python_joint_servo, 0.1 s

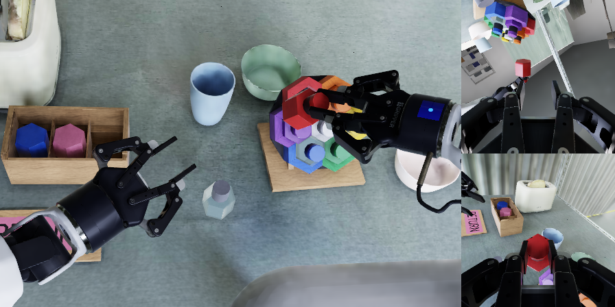R joints -33 -41 47 -107 48 -15 24, 429 -78 248, 53 76 -38, 85 -50 20, 27. L joints -32 51 -77 -98 116 -13 -29, 379 121 203, 59 -80 1, 72 54 43, 41. Camera -24 178 845, 53 -17 -83, -11 -99 13
right.servo_j([-0.571, -0.713, 0.821, -1.864, 0.846, -0.254, 0.414])
right.gripper.move(0.027)
left.servo_j([-0.550, 0.884, -1.352, -1.707, 2.033, -0.231, -0.508])
left.gripper.move(0.041)

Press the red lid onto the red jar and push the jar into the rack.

right.servo_j([-0.512, -0.737, 0.819, -1.859, 1.041, -0.220, 0.342])
right.gripper.move(0.000)
left.servo_j([-0.576, 0.902, -1.315, -1.796, 2.045, -0.140, -0.267])
left.gripper.move(0.040)
